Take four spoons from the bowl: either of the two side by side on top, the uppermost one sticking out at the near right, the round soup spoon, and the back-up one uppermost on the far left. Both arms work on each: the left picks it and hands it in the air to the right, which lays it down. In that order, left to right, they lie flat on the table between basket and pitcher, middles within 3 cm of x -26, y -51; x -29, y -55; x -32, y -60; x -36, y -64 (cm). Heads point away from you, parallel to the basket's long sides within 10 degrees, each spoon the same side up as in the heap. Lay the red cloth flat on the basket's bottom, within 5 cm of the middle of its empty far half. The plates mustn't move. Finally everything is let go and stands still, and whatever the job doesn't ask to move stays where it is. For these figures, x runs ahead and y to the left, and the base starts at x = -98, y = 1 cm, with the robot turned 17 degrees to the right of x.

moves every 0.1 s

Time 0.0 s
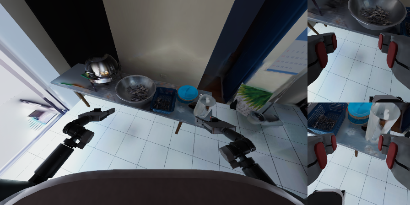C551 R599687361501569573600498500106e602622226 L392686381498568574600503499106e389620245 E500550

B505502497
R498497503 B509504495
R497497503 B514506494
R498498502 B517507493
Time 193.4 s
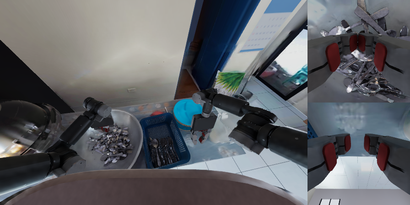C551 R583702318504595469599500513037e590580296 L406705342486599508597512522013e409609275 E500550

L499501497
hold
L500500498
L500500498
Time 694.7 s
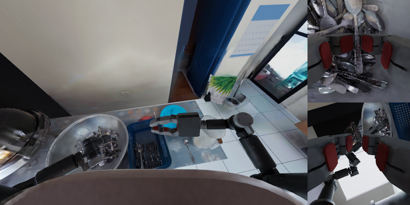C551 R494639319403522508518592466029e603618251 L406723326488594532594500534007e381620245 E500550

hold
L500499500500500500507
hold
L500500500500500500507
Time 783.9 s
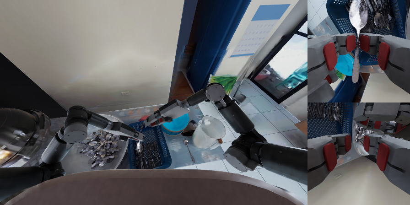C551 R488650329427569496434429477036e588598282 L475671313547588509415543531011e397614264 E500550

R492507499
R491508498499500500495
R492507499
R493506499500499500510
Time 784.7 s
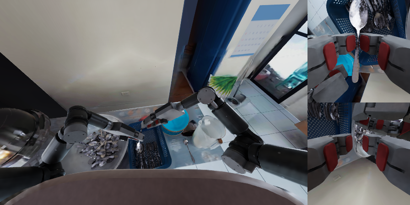C551 R482655328427569495434428477030e585598281 L475671313547588509415543531011e397614264 E500550

R495504499
R497503500500500500507
R497502500e504498503
R497502499e505498503
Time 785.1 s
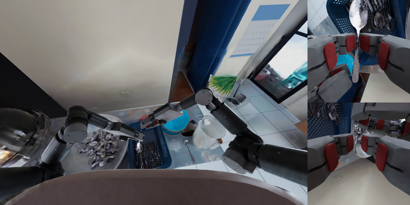C551 R480657327427568495434428477025e584598281 L475671313547588509415543531011e397614264 E500550

R498503500500500500505
R498503500
R498502500
R498502499
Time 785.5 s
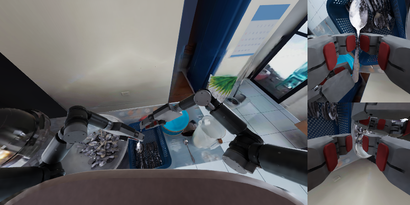C551 R480658328427568495434428477030e585598282 L475671313547588509415543531011e397614264 E500550

R498502500500500500505
R498502500
R498501499
R498501499500500500505
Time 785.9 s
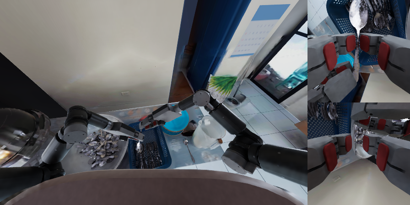C551 R479658327427568495434428477032e584598282 L475671313547588509415543531011e397614264 E500550

R498501500e504496504
R498502500e504496504
R500503499500499499506
R499501500
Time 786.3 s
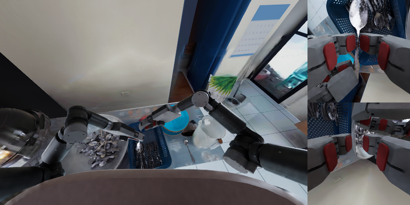C551 R478660327428569495434429477029e585597283 L475671313547588509415543531011e397614264 E500550

R498501500
R498501500
R499501500
hold
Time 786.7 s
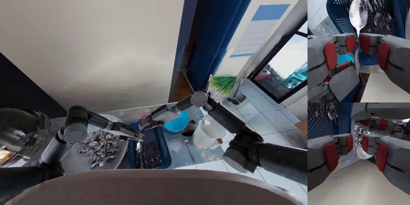C551 R477660327428569494434429477028e584597283 L475671313547588509415543531011e397614264 E500550

hold
hold
hold
hold
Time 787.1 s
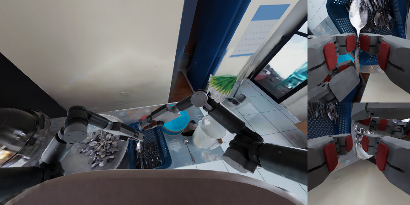C551 R477660327428569494434429477031e584597283 L475671313547588509415543531011e397614264 E500550

hold
hold
hold
hold
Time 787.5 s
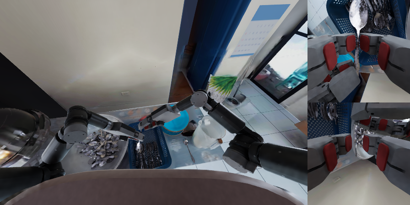C551 R477660327428569494434429477033e584597283 L475671313547588509415543531011e397614264 E500550

hold
hold
R500500500500500500506
R500500500
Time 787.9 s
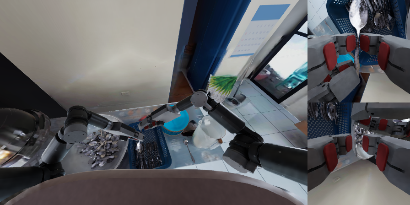C551 R477660327428569494434429477031e584597283 L475671313547588509415543531011e397614264 E500550

hold
R500499500500500500507
hold
hold
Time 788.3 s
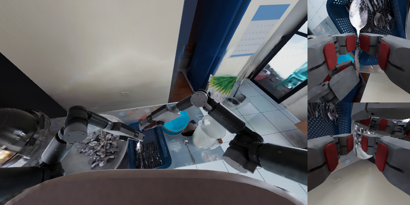C551 R477660327428569494434429477029e584597283 L475671313547588509415543531011e397614264 E500550

R500500500500500500505
hold
hold
hold
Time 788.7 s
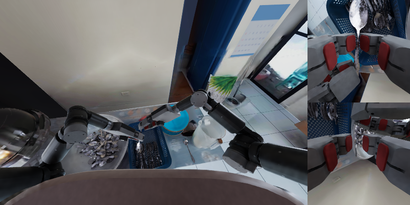C551 R477660327428569494434429477032e584597283 L475671313547588509415543531011e397614264 E500550

hold
hold
hold
hold
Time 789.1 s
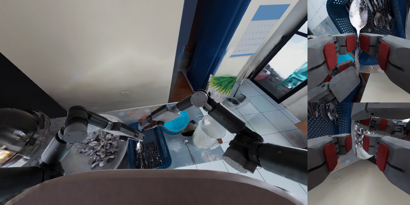C551 R477660327428569494434429477029e584597283 L475671313547588509415543531011e397614264 E500550

hold
hold
R500500500500500500505
hold
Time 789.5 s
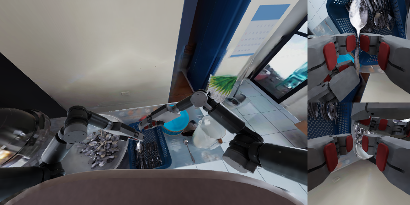C551 R477660327428569494434429477027e584597283 L475671313547588509415543531011e397614264 E500550

hold
R500499500500500500505
hold
hold
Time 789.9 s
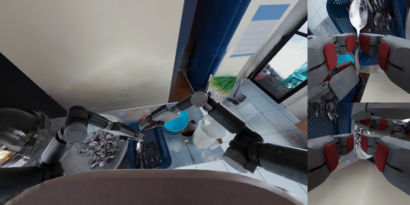C551 R477660327428569494434429477028e584597283 L475671313547588509415543531011e397614264 E500550

R500500499500500500506
hold
hold
hold
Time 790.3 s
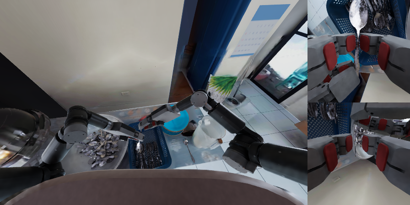C551 R477660327428569495434429477031e584597283 L475671313547588509415543531011e397614264 E500550

hold
hold
hold
R499500500500500500505
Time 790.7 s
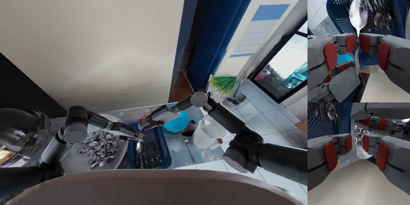C551 R477660327428569495434429477032e584597283 L475671313547588509415543531011e397614264 E500550

hold
hold
R500499500500500500505
hold
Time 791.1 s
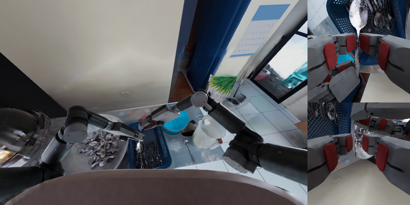C551 R477660327428569495434429477029e584597283 L475671313547588509415543531011e397614264 E500550

hold
R500500500500500500507
hold
hold
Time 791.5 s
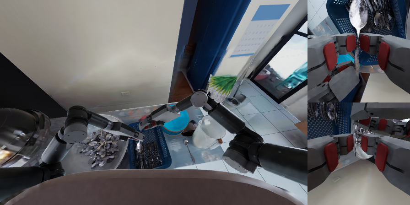C551 R477660327428569495434429477029e584597283 L475671313547588509415543531011e397614264 E500550

R500499501500500500506
hold
hold
R500500500500500500506
